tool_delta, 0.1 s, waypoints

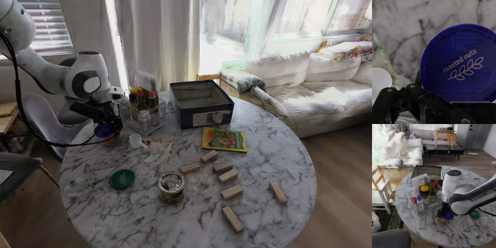R -326 526 673, -1 100 0, -88 0 47, 86. Camera 569, 1 58 82, 100 -1 0

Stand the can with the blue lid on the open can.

R506490436500500500461
